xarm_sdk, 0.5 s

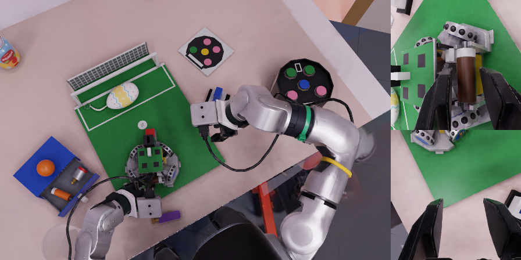R 292 -132 146, 17 38 -91, 90 -43 -1, 41. L 281 50 51, 23 -74 -63, -69 33 -64, 27. Camera 93 36 915, 27 -17 -95, -52 -85 0
right.set_servo_cartesian([292.2, -131.8, 145.7, -179.6, -24.3, 64.7])
right.set_gripper_position(412)
left.set_servo_cartesian([281.1, 50.0, 51.4, -134.7, -25.9, -139.2])
left.set_gripper_position(272)

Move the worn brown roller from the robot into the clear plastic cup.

right.set_servo_cartesian([292.2, -131.8, 145.7, -179.5, -24.3, 64.6])
right.set_gripper_position(420)
left.set_servo_cartesian([282.8, 49.6, 50.2, -134.8, -25.2, -138.6])
left.set_gripper_position(0)
